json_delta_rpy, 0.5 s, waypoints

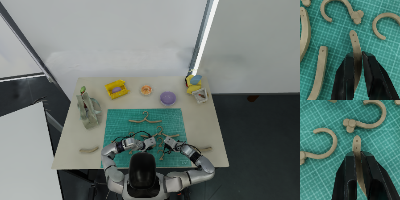R 252 -148 40, 29 50 -82, 86 -51 -1, 9. L 251 -35 39, 17 -56 -81, -95 -31 0, 11. Camera -107 -23 1179, 55 -1 -84, -1 -100 0

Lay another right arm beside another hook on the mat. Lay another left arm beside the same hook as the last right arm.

{"right": {"position": {"x": 3.5, "y": 2.9, "z": -12.4}, "rotation": {"roll": 0.0, "pitch": -0.2, "yaw": 0.1}, "grip": 0.00}, "left": {"position": {"x": 0.9, "y": -8.3, "z": -12.0}, "rotation": {"roll": -0.2, "pitch": -0.1, "yaw": -0.1}, "grip": 0.00}}
